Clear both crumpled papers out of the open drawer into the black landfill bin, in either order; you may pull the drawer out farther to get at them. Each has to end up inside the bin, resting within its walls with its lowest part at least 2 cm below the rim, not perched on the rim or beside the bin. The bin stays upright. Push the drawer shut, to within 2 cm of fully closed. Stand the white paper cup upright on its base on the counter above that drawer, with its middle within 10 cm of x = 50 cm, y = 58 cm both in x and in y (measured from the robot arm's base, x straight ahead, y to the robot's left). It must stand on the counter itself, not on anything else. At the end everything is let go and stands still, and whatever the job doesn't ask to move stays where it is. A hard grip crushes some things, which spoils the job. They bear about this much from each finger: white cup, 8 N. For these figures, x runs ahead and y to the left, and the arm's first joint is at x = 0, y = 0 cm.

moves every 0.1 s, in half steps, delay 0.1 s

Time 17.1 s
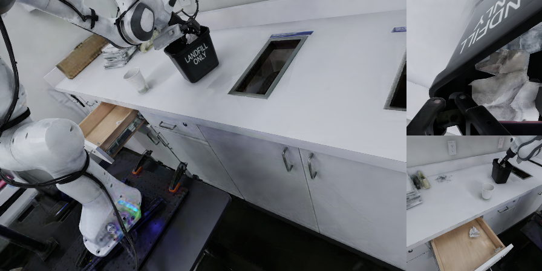C541 R449600498531585542406520529063e379488388

R501492507501498499515
R500490506501498499515
R499492504501498499515
R499492504501500499509
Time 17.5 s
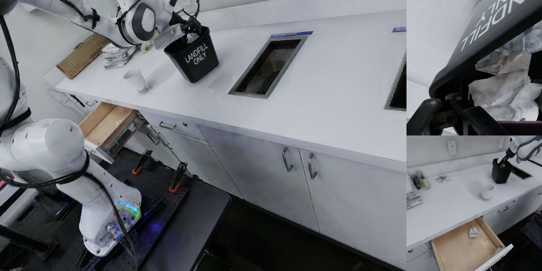C541 R450600499531585542406520528073e379489389

R499494501
R499496501
hold
hold
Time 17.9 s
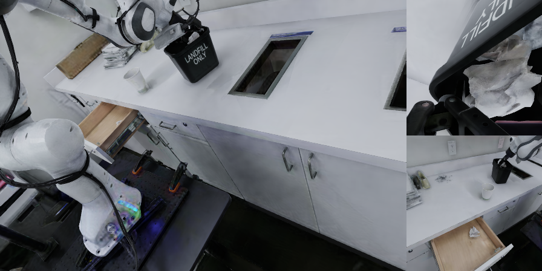C541 R450600499531585543406520528078e379489389

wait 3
R491480489
R487462479
R465434459
R443414438
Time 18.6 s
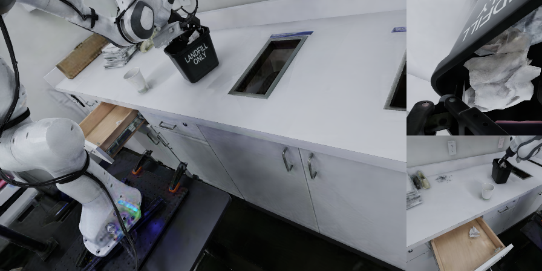C541 R450597500533584543407522528078e378488387

R418426424
R402444417497500508500
R397464417497500508500
R422484431496502507500
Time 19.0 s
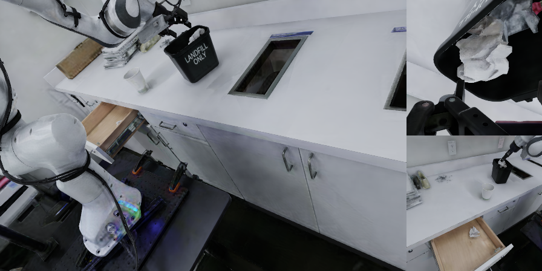C541 R441585494534583544407523528078e375482376

R424488435496502507500
R424488438496502504500
R415486435
R431488445
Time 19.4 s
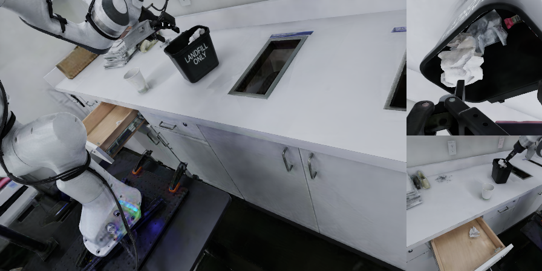C541 R430583488533584544406522528078e375479364

R429484444
R426480441
R416478437
R436482445
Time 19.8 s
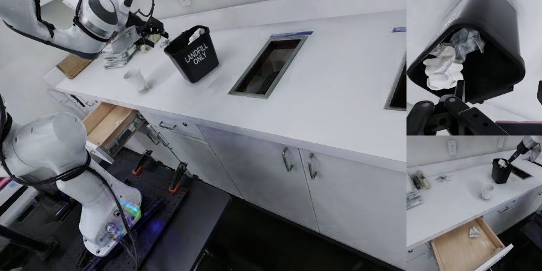C541 R419581483532584544406521528078e375477355

R436480442
R436480439
R428480434
R446484444
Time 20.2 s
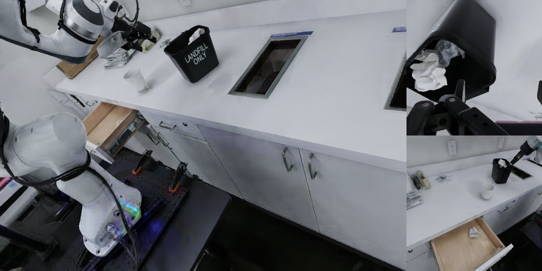C541 R408579478530585544406520527078e374477346

R445482442
R448482442
R446484444
R450484448
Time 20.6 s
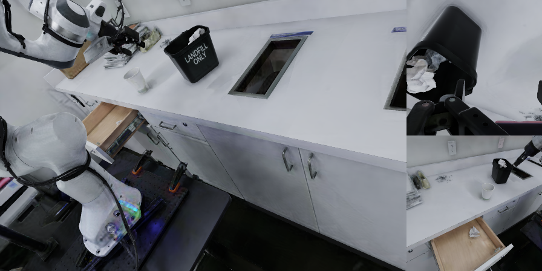C541 R399576472530585544406519527078e373477338

R466488455
R472492460499502499510
R476494465499502499510
R476496468497504497507
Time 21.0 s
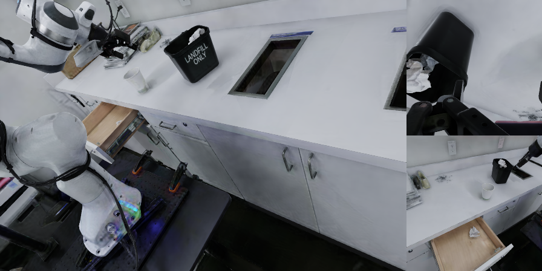C541 R393574469530584544406519527084e372478331

R477496469
R479496470
R480496472
R483498472
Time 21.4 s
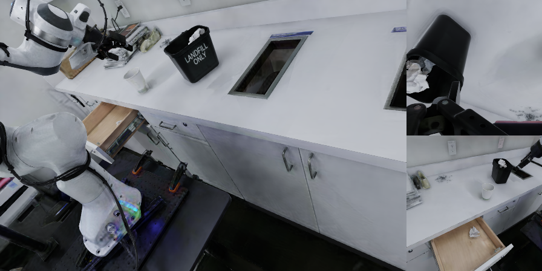C541 R390573467531584544406520528087e372479329

R484498473
R487500476
R491500477
R494502480
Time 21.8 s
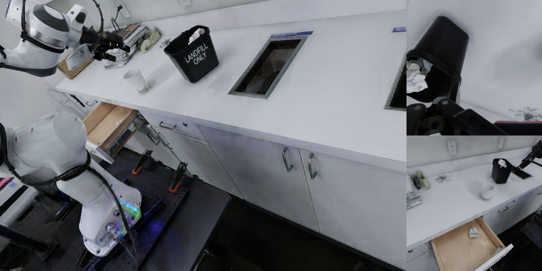C541 R388573466531584544406520528087e372479327

R497502480
R497502483
R497502483
R497502486
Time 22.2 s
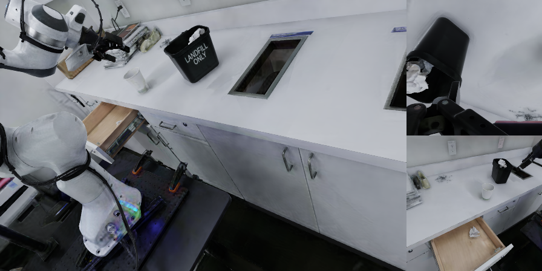C541 R388573465531584544406521528087e372480326

R497502489
R500500494
hold
hold
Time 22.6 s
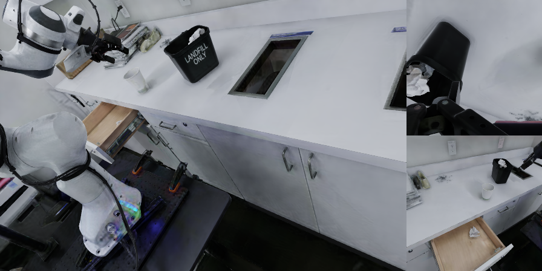C541 R387573463532585543406521529087e372480325

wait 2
R500502506e500498508
R492504517499504504500e500494523
R477510534500510508500e499488547
R461516557500518511500e496480581
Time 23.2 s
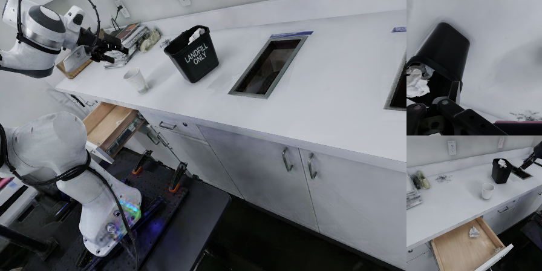C541 R387573463531585542407520530087e372480326

R439526584497524514500e492476616
R418538605497530517500e483474653
R397556623496534518500e473480682
R377574632494538520500e459492702
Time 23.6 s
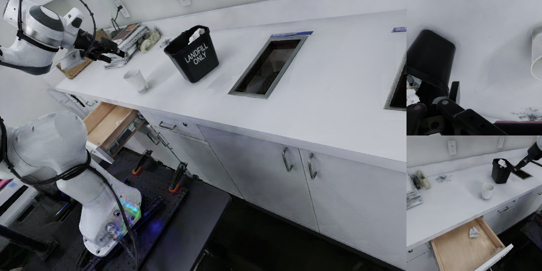C541 R377576470529587540409511541087e370478336

R355596635493542521500e445508716
R335616632492546520500e430526721
R316634622492548520500e418548721
R305652608492550520500e407568712
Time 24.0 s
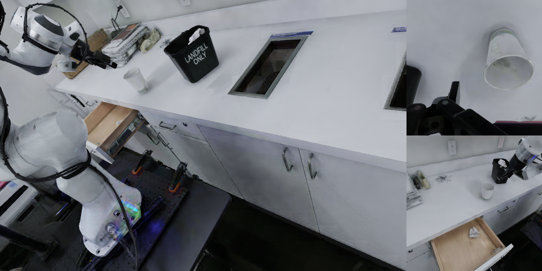C541 R351590486524592531421501561087e362479364

R299666588490550518500e396588695
R302676568490550516500e389604677
R311678548492548511500e386616654
R323676530492546509500e390622633
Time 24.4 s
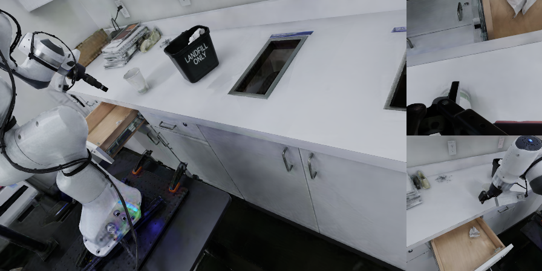C541 R323610492520596521436497577087e351487385

R337668513490544507500e397622609
R359654503492540506500e407618588
R384632500493534504500e421606568
R414606502496526501500e439588550
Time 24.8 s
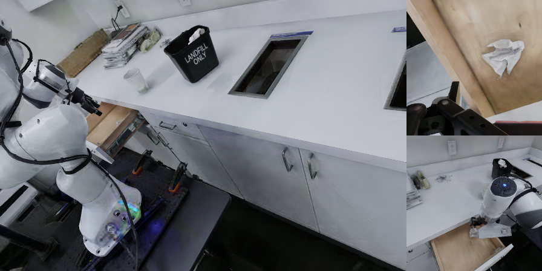C541 R298634489519598511454499589087e337502400

R445572507497518500500e459566535
R473540516500512500500e476544524
R492518520501508499500
R501508521
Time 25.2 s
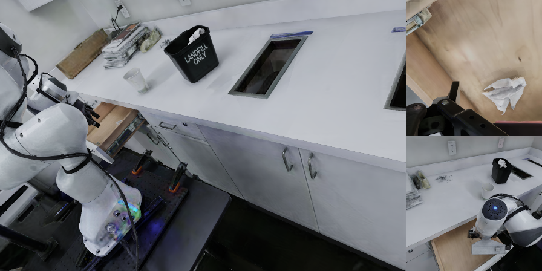C541 R288645487518598507462500592087e330510404

R503506517
R504508516
R504510516
R504510513
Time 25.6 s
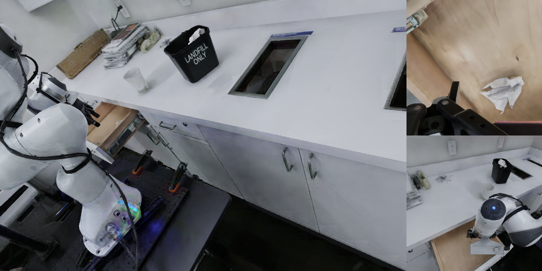C541 R288645488519598507463500593087e330511405

R503508511
R501506507
hold
hold
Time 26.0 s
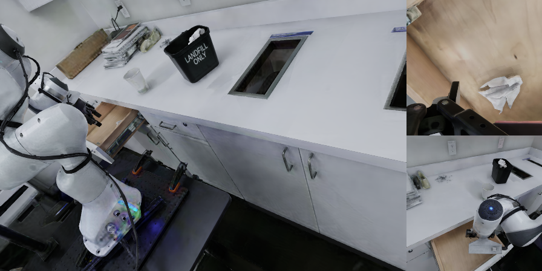C541 R289646490519598507464500593087e330512405

R499496499
R500496497
R500496497
R501498496
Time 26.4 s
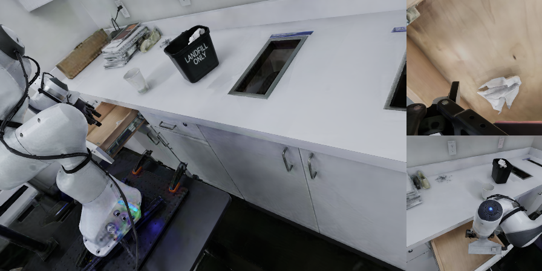C541 R288646490519598508464500593087e329512405

R503498497
R503498497
R503498497
R503498497
R501498496
R501498496
R501498496
R501498496
R501498496
R501498496
R500498497
R500496497
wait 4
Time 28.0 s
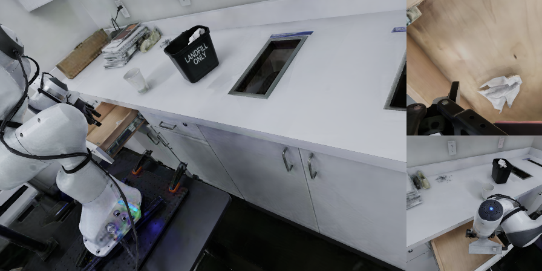C541 R288646490520598508464500593087e329512405

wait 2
R509506508501500496500
R517510517504500490500
R531518531507500482500
R541526544510498473500
R547542555513498470500
